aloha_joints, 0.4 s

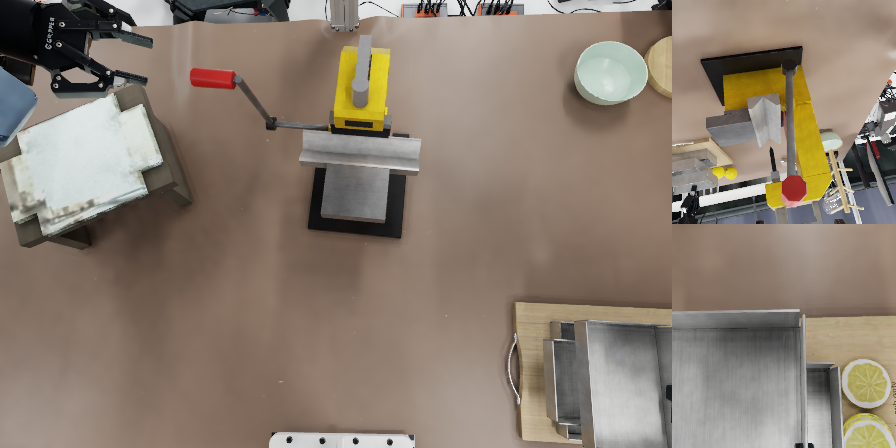R joints 10 -135 132 -41 85 86, 214 -512 136, 21 2 -98, -6 -100 -4, 3. L joints -71 -130 -87 -6 -206 -27, 657 247 360, -2 -88 -48, 98 -12 17, 50. Camera 318 -35 833, 23 5 -97, 0 -100 -5
[-1.231, -2.275, -1.511, -0.100, -3.598, -0.476, 0.56, 0.173, -2.348, 2.304, -0.712, 1.476, 1.508, 0.03]

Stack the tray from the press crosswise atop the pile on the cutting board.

[-1.231, -2.276, -1.511, -0.100, -3.598, -0.476, 0.57, 0.171, -2.337, 2.288, -0.699, 1.475, 1.506, 0.36]
